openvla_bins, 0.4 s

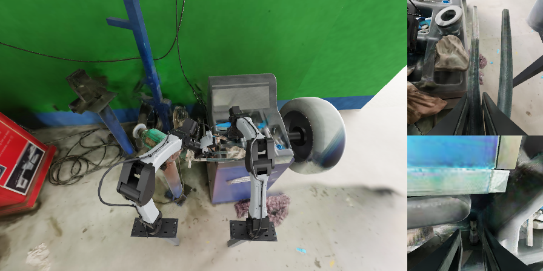R 201 8 1004, 15 35 92, 99 -14 -10, 25. L 43 88 816, 79 38 49, 1 78 -63, 17. Camera 1676, 0 -62 -79

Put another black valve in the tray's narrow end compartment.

128 133 134 128 130 129 66 128 128 128 128 128 128 3
